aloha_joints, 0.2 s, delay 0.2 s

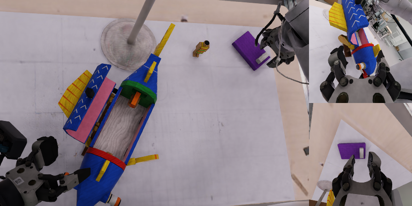R joints -45 -73 72 -41 -47 51 50, 509 -375 59, 15 -21 -97, -80 -60 0, 40. L joints 95 -37 -42 -87 38 -35 27, 236 158 151, 51 -84 -20, -59 -51 63, 89. Camera 147 199 852, 26 -28 -92, -8 -96 27
[1.666, -0.649, -0.733, -1.524, 0.670, -0.617, 0.469, 0.74, -0.778, -1.276, 1.255, -0.722, -0.819, 0.889, 0.874, 0.33]

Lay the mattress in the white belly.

[1.666, -0.649, -0.733, -1.524, 0.670, -0.617, 0.469, 0.74, -0.739, -1.311, 1.284, -0.600, -0.802, 0.835, 0.802, 0.34]
